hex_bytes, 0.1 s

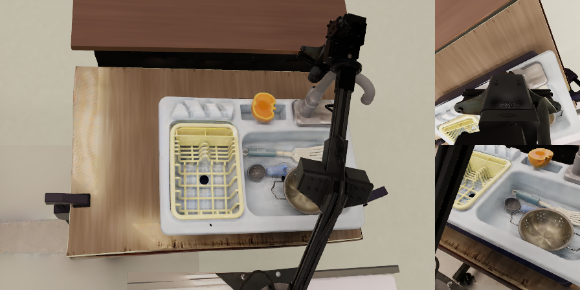R 314 760 453, -2 100 -1, 90 1 -43, 0. Camera 917, 15 92 36, 99 -16 0

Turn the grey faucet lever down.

8037F97FF800800800FFF
